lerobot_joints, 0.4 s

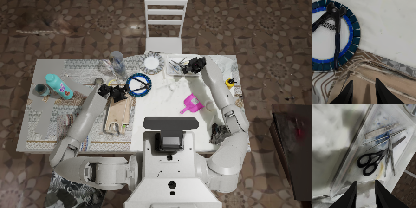R joints -39 -32 38 73 39 10 70, 727 -198 123, 28 28 -92, 81 44 38, 24. L joints 7 51 -21 -104 -1 31 64, 502 257 122, 17 -52 -84, -96 -28 -2, 30. Camera -15 51 1409, 34 0 -94, 1 -100 1
{"right_j1.pos": -38.5, "right_j2.pos": -31.8, "right_j3.pos": 38.2, "right_j4.pos": 72.9, "right_j5.pos": 39.1, "right_j6.pos": 9.7, "right_j7.pos": 69.8, "right_grip.pos": 26, "left_j1.pos": 6.9, "left_j2.pos": 50.8, "left_j3.pos": -20.9, "left_j4.pos": -103.9, "left_j5.pos": -0.6, "left_j6.pos": 31.1, "left_j7.pos": 64.2, "left_grip.pos": 33}

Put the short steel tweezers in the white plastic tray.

{"right_j1.pos": -38.0, "right_j2.pos": -32.5, "right_j3.pos": 38.0, "right_j4.pos": 74.5, "right_j5.pos": 38.4, "right_j6.pos": 9.2, "right_j7.pos": 70.4, "right_grip.pos": 28, "left_j1.pos": 6.9, "left_j2.pos": 50.8, "left_j3.pos": -20.9, "left_j4.pos": -103.9, "left_j5.pos": -0.6, "left_j6.pos": 31.1, "left_j7.pos": 64.2, "left_grip.pos": 34}
